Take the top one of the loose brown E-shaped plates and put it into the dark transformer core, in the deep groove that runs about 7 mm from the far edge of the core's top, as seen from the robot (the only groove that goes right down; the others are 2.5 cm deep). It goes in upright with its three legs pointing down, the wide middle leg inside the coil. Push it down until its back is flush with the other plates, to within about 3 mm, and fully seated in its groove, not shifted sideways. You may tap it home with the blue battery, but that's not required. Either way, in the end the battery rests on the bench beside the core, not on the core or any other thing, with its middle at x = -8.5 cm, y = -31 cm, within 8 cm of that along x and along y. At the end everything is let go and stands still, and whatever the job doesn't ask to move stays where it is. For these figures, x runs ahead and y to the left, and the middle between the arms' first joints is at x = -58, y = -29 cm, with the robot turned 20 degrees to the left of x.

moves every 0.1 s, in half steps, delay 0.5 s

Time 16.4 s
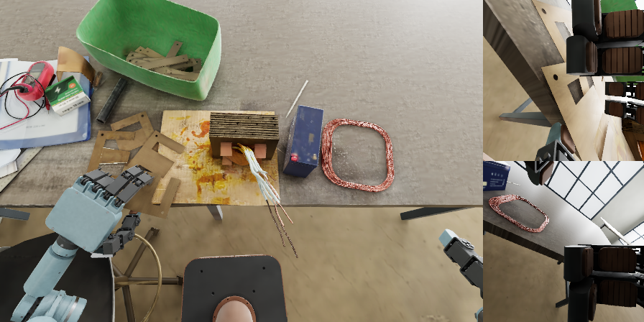C569 R600596251495560580400499494145e598594175 L440635276511590541521457588055e420593184

L508490504500500500488
L506492504500500500490
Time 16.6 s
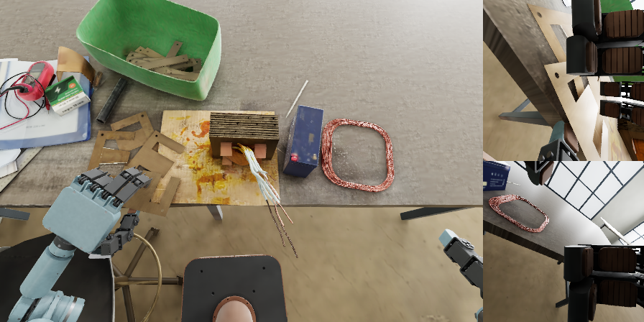C569 R600596251495560580400499494145e598594175 L441633276510590541521457588041e422593182

L504492504
L502490506
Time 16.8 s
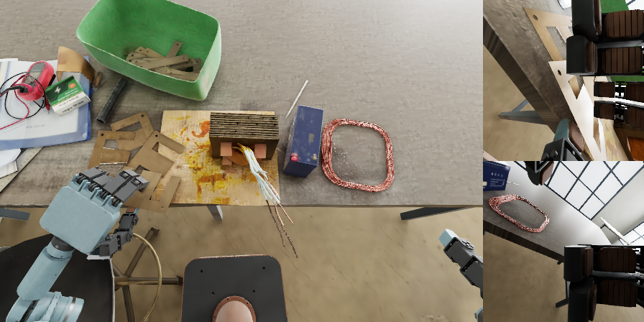C569 R600596251495560580400499494145e598594175 L441631276510590541521457588017e423593181

L502486506
L502484506
